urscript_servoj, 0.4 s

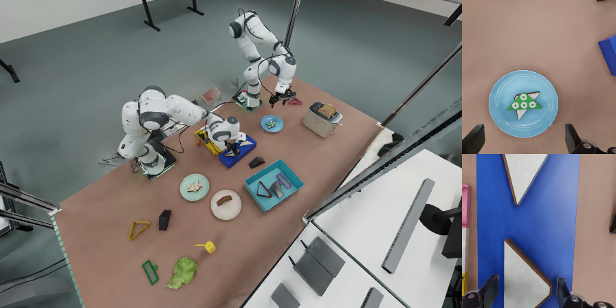R joints 33 23 21 -121 -14 143 -25, 332 -51 81, 0 0 -100, 100 1 0, 64. L joints 8 -35 -26 -150 -16 117 19, 343 399 271, 0 0 -100, -42 -91 0, 84. Camera 871 -572 1204, -40 38 -83, 68 73 0
servoj([0.5828, 0.3950, 0.3751, -2.1178, -0.2520, 2.4910, -0.4381]) # right
rq_move(61) # right
servoj([0.1380, -0.6129, -0.4505, -2.6215, -0.2859, 2.0371, 0.3348]) # left
rq_move(0) # left

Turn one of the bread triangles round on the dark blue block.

servoj([0.5800, 0.3884, 0.3752, -2.1251, -0.2497, 2.4922, -0.4395]) # right
rq_move(96) # right
